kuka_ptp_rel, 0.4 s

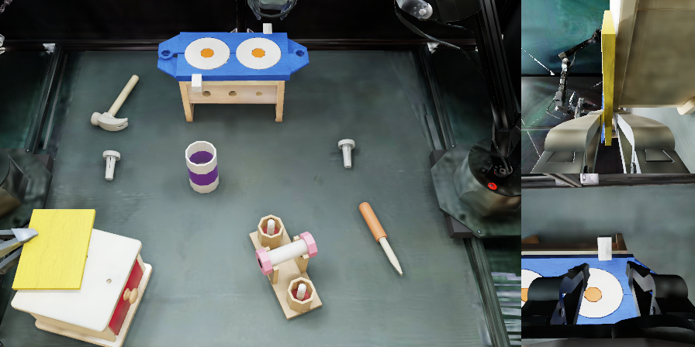R joints -39 33 -39 2 95 -127, 318 -59 190, -1 1 -100, -2 -100 -1, 38. L joints -108 23 56 52 95 -82, -132 334 117, 35 -94 -1, -1 1 -100, 8. Camera -500 -11 857, 55 -3 -84, -2 -100 2

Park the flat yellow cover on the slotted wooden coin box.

R: PTP_REL {A1 -0.10, A2 2.25, A3 -0.44, A4 -0.61, A5 -1.73, A6 -0.61}
R: GRIP(37.8)
L: GRIP(0.0)
